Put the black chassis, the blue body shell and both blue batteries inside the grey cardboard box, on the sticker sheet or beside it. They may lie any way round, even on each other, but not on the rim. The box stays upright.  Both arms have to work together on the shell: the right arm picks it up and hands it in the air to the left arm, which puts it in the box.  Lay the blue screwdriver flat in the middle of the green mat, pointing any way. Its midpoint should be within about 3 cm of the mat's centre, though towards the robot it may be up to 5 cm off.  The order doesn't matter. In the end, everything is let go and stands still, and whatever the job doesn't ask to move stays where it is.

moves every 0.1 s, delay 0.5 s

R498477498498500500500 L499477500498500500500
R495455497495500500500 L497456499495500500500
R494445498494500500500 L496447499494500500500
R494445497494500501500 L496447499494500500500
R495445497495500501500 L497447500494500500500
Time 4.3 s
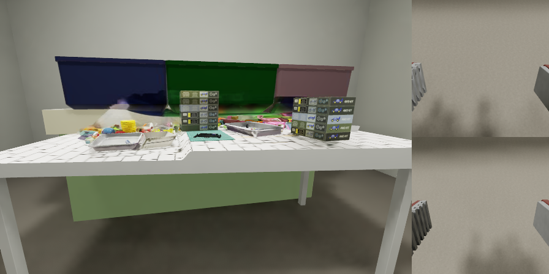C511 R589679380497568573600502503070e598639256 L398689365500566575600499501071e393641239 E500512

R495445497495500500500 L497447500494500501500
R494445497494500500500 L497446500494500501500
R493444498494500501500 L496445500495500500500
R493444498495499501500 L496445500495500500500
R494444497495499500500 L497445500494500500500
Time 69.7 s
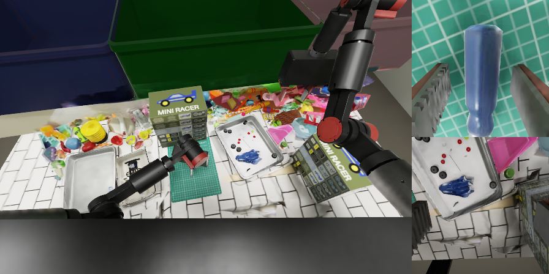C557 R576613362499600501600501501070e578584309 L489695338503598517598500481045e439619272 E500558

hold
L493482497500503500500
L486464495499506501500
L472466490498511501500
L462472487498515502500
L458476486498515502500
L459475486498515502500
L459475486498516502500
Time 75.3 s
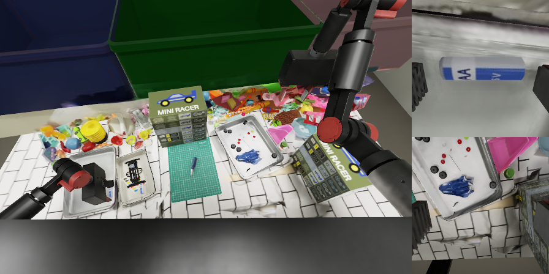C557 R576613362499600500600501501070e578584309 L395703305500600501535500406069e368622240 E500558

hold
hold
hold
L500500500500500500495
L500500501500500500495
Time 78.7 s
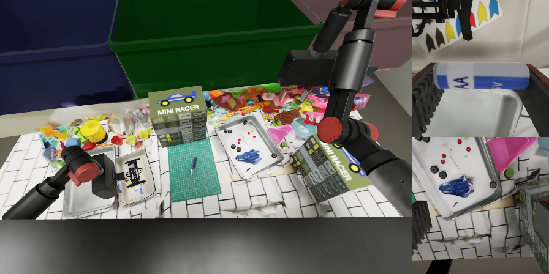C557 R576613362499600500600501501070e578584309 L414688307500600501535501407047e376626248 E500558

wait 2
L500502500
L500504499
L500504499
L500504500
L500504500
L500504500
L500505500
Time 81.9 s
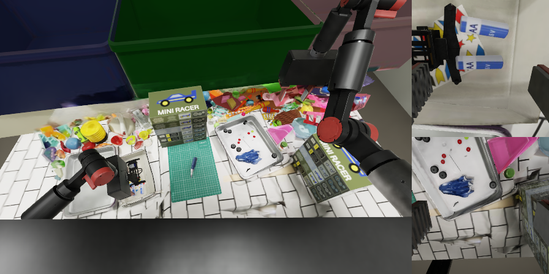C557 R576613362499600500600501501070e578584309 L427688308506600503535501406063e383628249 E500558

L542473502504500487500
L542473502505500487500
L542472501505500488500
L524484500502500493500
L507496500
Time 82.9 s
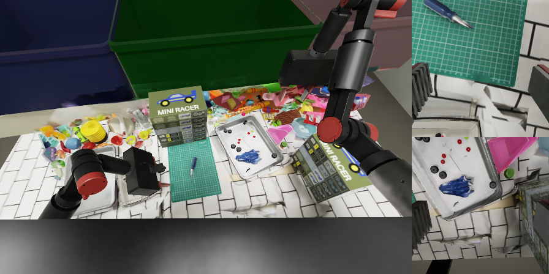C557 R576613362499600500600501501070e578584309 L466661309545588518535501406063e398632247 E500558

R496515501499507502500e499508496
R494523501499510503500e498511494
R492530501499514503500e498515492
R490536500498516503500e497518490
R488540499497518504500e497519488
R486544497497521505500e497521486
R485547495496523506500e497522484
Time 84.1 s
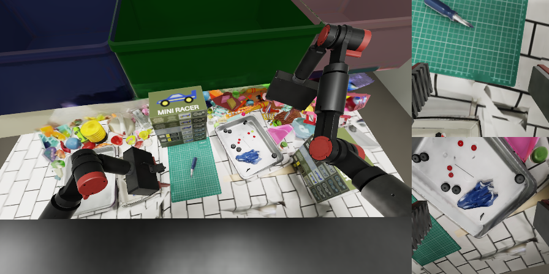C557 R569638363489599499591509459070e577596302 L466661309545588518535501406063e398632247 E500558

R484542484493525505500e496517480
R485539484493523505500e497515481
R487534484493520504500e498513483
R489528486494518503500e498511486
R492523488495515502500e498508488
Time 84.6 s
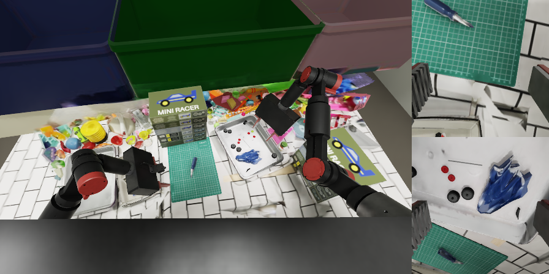C557 R561663358477597497560511421070e575607292 L466661309545588518535501406063e398632247 E500558

R494517491496510502500e499505492
R496509495497506501500e500503496
R498503498e500501498
hold
hold
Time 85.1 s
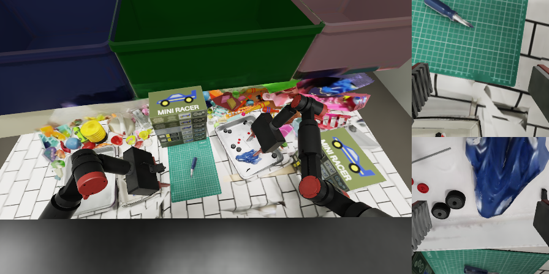C557 R555681350469595496524504403070e574614284 L466661309545588518535501406063e398632247 E500558

hold
hold
R498504497
R496507495501501500500
R496508495501502500500
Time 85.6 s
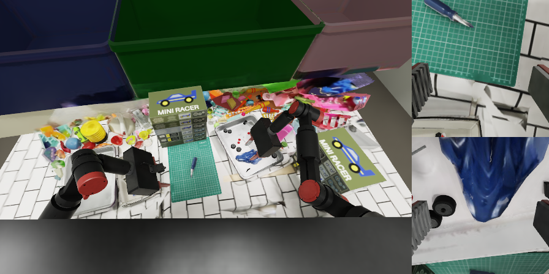C557 R553685348467594495516500401070e573615281 L466661309545588518535501406063e398632247 E500558

R496507496
R496506496500501501500
R497505496
R498503497
R499503499
R500505500
R500505500
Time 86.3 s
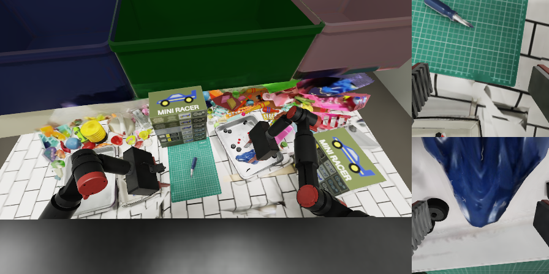C557 R552688346467594497514501401070e572617279 L466661309545588518535501406063e398632247 E500558

R500504500
R500504500
R500504500
R500504500
R500504500
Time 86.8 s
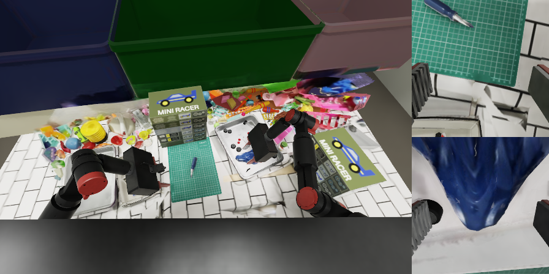C557 R551690345467594497514502401070e572617278 L466661309545588518535501406063e398632247 E500558

R500504500
R500504500
R500504500
R500504500
R500504500
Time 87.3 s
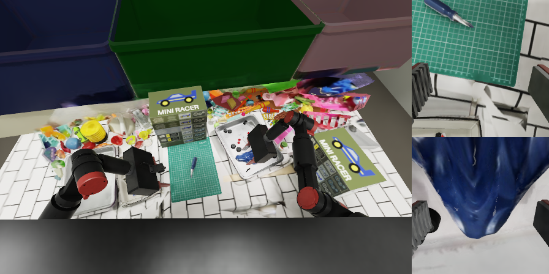C557 R551693346467594497514502401070e572617278 L466661309545588518535501406063e398632247 E500558

R500503500
hold
hold
hold
hold
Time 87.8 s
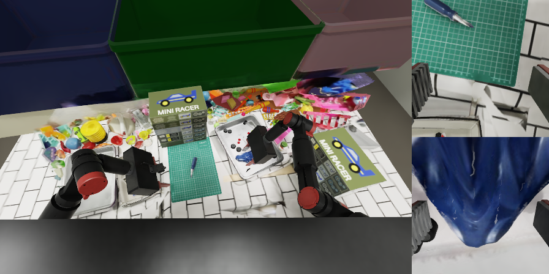C557 R551695346467594497514502401070e573618278 L466661309545588518535501406063e398632247 E500558

R500500500500501500495
R500500500500501500495
R500500500500500500493
R500500500500500500493
R500500500500500500493
R500499500500500500493
R500499500500500500493
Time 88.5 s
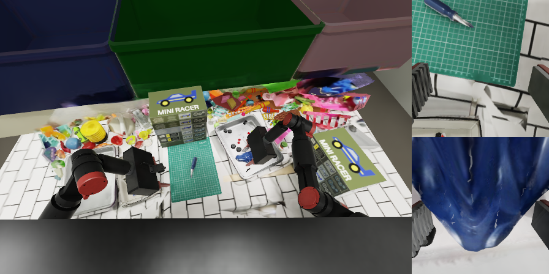C557 R551696345467594497513502401067e573618278 L466661309545588518535501406063e398632247 E500558

R500500500500500500493
R500500500500500500495
R500500500500500500495
R498477499500500500506
R495454498
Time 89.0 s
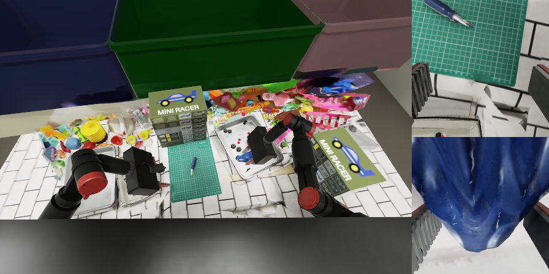C557 R551696345467594497513502401056e573618278 L466661309545588518535501406063e398632247 E500558

R479454493500494500500
R465464486500487499500
R458469483500485499500
R457470482500486500500
R475482490500492500500
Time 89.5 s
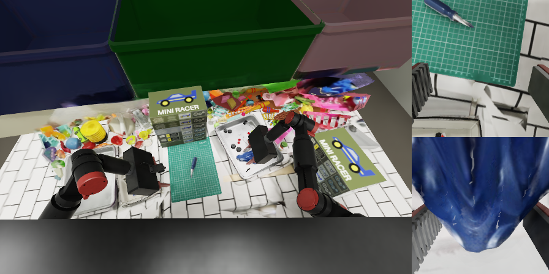C557 R551690345466594497513501401056e571617277 L466661309545588518535501406063e398632247 E500558

R493495497
hold
hold
hold
R491500499e498498500
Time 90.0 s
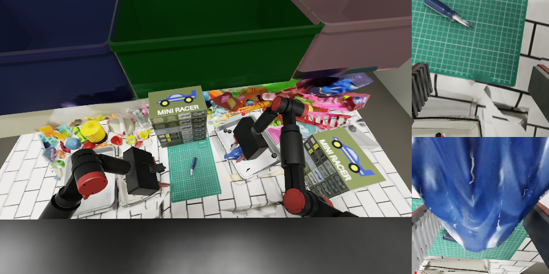C557 R533672337468594490533501406056e561613276 L466661309545588518535501406063e398632247 E500558

R468500495e491496497
R441499487500498500500e483493494
R421499478e477491490
R412498469e474490487
R414498462e475490486
R425498461e478490486
R443498466500500501500e482492488
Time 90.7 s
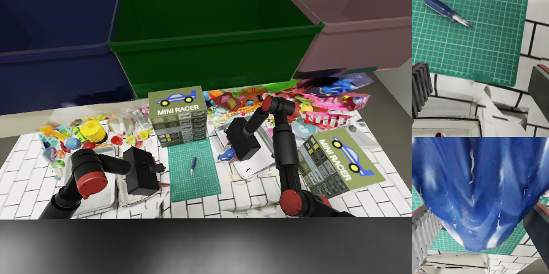C557 R523672335469595490534501406056e558612275 L466661309545588518535501406063e398632247 E500558

R466498478e489495492
R487499490e496498497
R497500498
hold
hold
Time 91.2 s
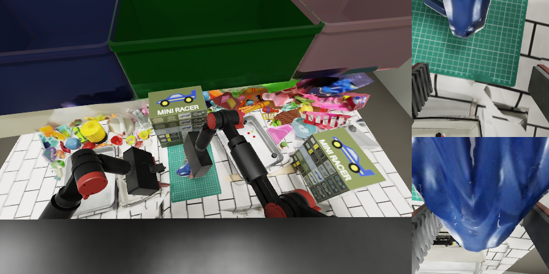C557 R482671318469594489535501406056e546607269 L466661309545588518535501406063e398632247 E500558

hold
hold
R495493496
R495493496e500499501 Le501500500
R492490495
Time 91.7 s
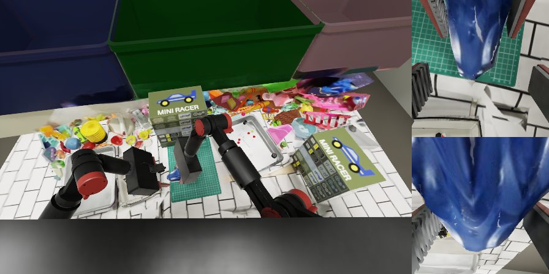C557 R476671314468594489535501406056e544606267 L466661309545588518535501406063e398632247 E500558

R492485495
R491480495
R495488497
R499497499e503500504
Re504501504
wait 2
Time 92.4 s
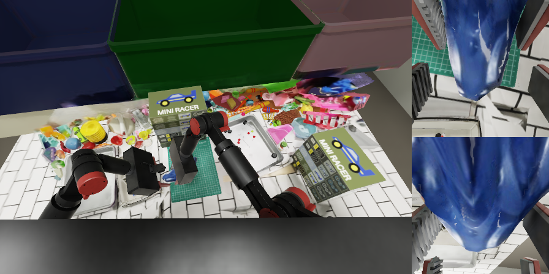C557 R472666312468594489534501406056e543605267 L466661309545588518535501406063e398632247 E500558

hold
R497494500499500503500
R495488499498500505500
R497491500498500504500
R500497500
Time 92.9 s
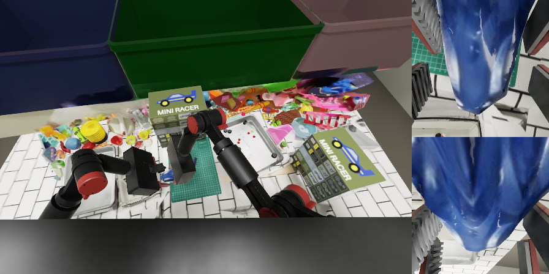C557 R471664311468594490534501406056e542605268 L466661309545588518535501406063e398632247 E500558

hold
hold
hold
hold
L500499500500500500495
L500500500500500500495
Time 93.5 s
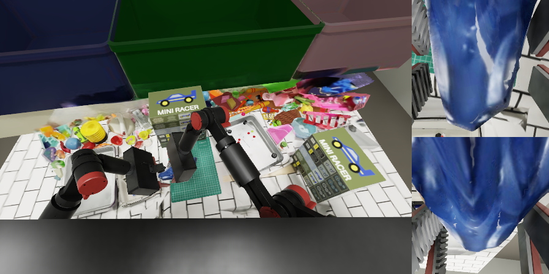C557 R470660311463592488534501406056e543605268 L466661309545588518535501406063e398632247 E500558

L500500500500500500493
L500500500500500500493
L500500500500500500493
L500499500500500500493
L500499500500500500493
L500500500500500500493
L500500500500500500493
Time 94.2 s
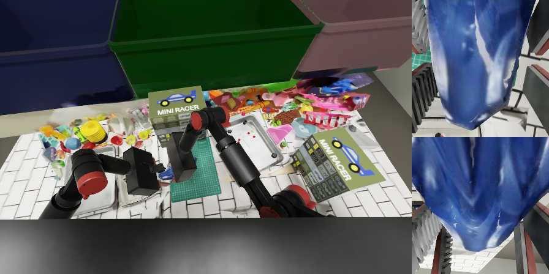C557 R470660311463592488534501406056e543605268 L466661309545588517535501406054e398632247 E500558

L500500500500500500493
L500500500500500500495
L500500500500500500506
hold
hold
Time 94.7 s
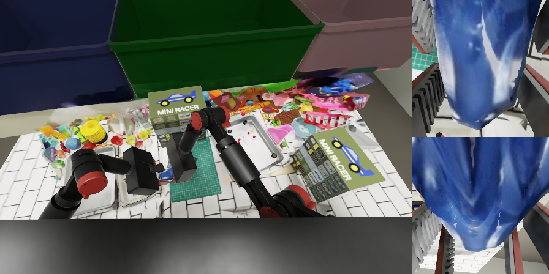C557 R471660311464592487535501406056e543605268 L466661309545588518535501406044e398632247 E500558

hold
hold
R500500500500500499514
R500500500500500500514
R500501499500500500508
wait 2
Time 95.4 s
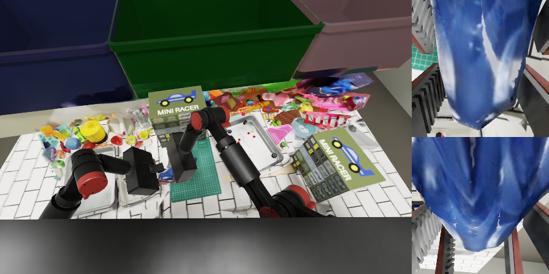C557 R471660311464592487535501406056e543605268 L466661309545588518535501406043e398632247 E500558

hold
R509482502
R519465504
R529465503
R537471500
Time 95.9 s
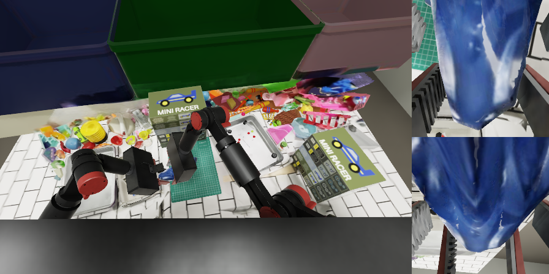C557 R471660311464592488534501406069e543605268 L466661309545588518535501406043e398632247 E500558

R540474498e519513508
R540475498e521512511
R541475499
R539474499
R523485500
R506496500
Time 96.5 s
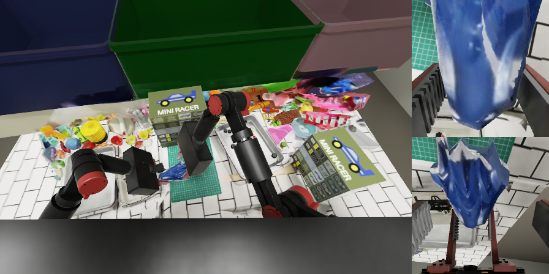C557 R484645312464592488534501406069e546607269 L466661309545588518535501406043e398632247 E500558

hold
hold
L499500501500498500500e501500499
L496503506499493500500e503501497
L492508511498486501500e505501494
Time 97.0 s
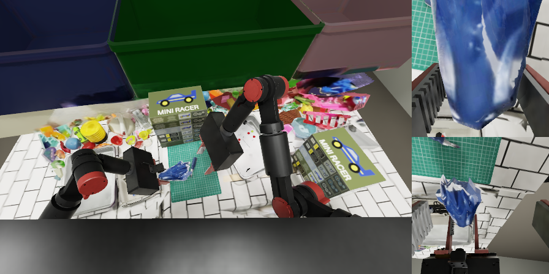C557 R501635312464592488534501406069e553610274 L466661309545588518535501406043e398632247 E500558

L487511514497480501500e507502491
L482514517496475501500e508502488
L478517519496471501500e510502486
L474519518496468501500e511502484
L469521515497466501500e512502482
L465521513498465501500e512501481
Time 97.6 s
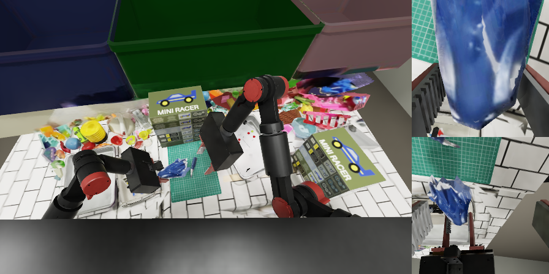C557 R501635312464592488534501406069e553610274 L463664313541588522549499413043e399633245 E500558

L463521509498465502500e513500482
L462521505499466502500e514500483
L462519502500468502500e513499482
L464517498500471502500e512499484
L467514496501475502500e511498486
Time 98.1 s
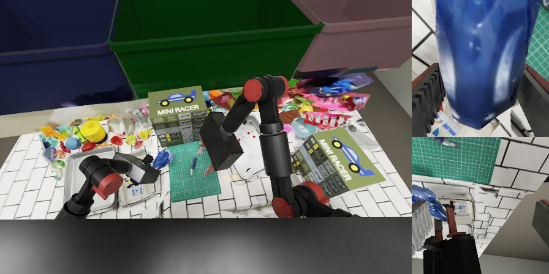C557 R501635312464592488534501406069e553610274 L449673322523591535589495455043e405634237 E500558

L471512494502478503500e510498487
L477510494502482503500e508498489
L484507495501488502500e506499493
L490504497500493501500e503499496
L496501499e501500499
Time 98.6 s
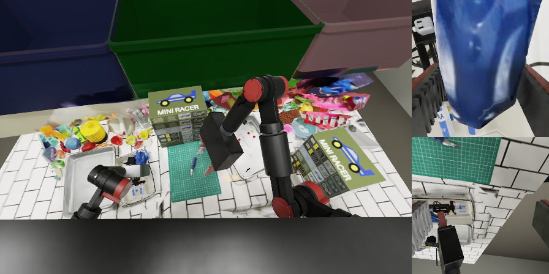C557 R501635312464592488534501406069e553610274 L429683324497591540599497513043e411634228 E500558

hold
hold
hold
hold
L500505500
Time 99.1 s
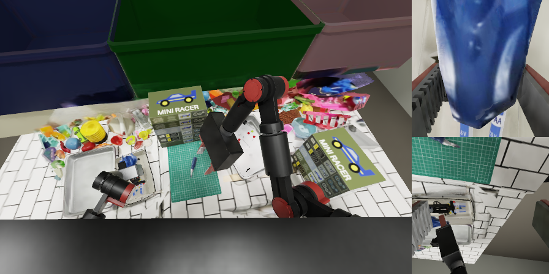C557 R501635312464592488534501406069e553610274 L420687321485590540593500537043e415633224 E500558

L500509500
L500509500
L500508500
L500508500
L500507500
L500507500
L500506500
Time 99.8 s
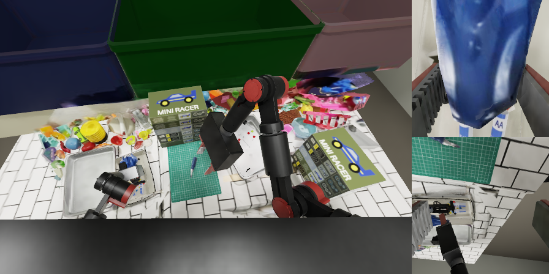C557 R501635312464592488534501406069e553610274 L420689321484590540593500537043e414633224 E500558

L500505500
L500504500
L500504500
L500504500
L500504500
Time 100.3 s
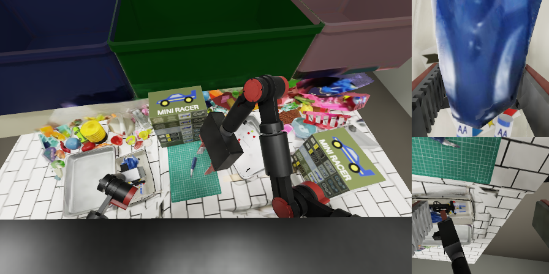C557 R501635312464592488534501406069e553610274 L420693322484590540593500537043e414633223 E500558

L500504500
L500504500
L501505500
L500505500
L500504500
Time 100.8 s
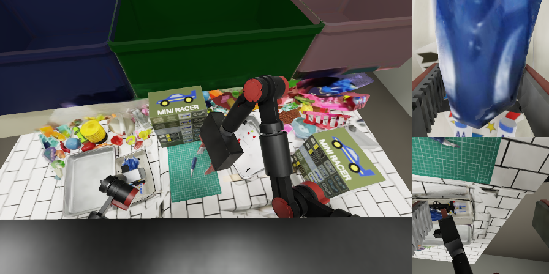C557 R501635312464592488534501406069e553610274 L420695322484590540593500537043e414633223 E500558

L500504500
L500503499
hold
hold
hold
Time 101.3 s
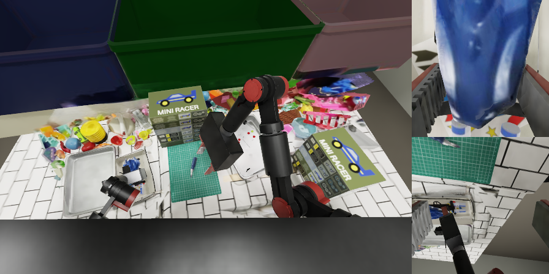C557 R501635312464592488534501406069e553610274 L420698322484590540593500537043e413633223 E500558

hold
L500499501500500500514
L500499501500500500514
L500500500500500500508
hold
hold
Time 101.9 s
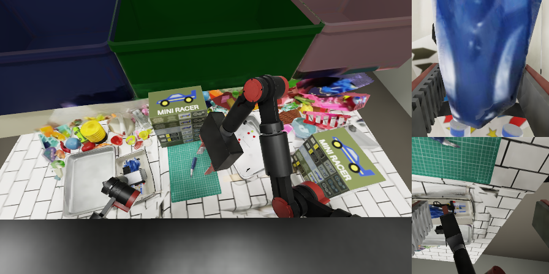C557 R501635312464592488534501406069e553610274 L420699321484590540593500537043e413633223 E500558

hold
L500480500
L500460500
L501452501
L500452500
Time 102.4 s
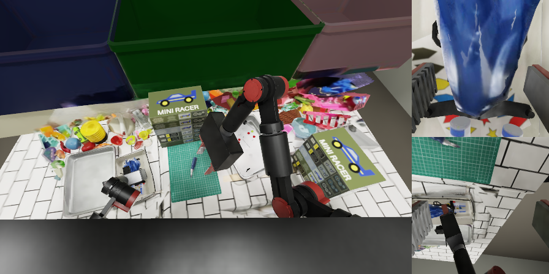C557 R501635312464592488534501406069e553610274 L420699321484590540593500537056e414633223 E500558

L500453500
L500453500
L501472501
L501492501
hold
hold
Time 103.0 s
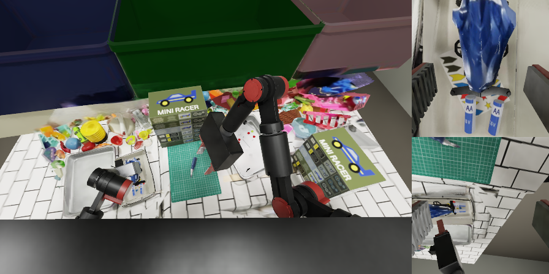C557 R501635312464592488534501406069e553610274 L419679321484591539593500538056e416633226 E500558

hold
hold
hold
hold
hold
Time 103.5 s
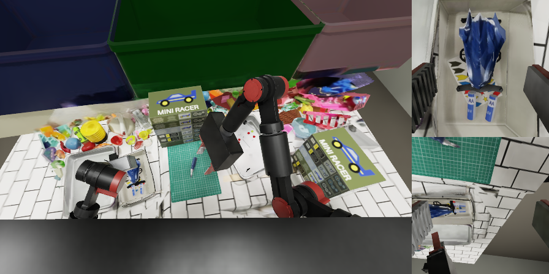C557 R501635312464592488534501406069e553610274 L419669321484590540593500538056e419633230 E500558

hold
hold
hold
hold
hold
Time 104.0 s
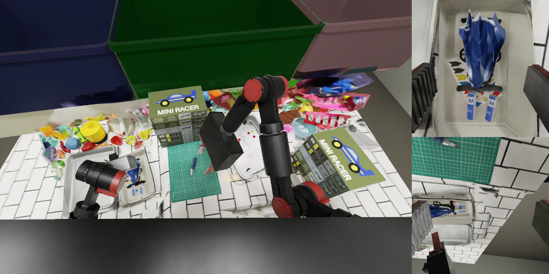C557 R501635312464592488534501406069e553610274 L419669321484590540593500538056e419633230 E500558

hold
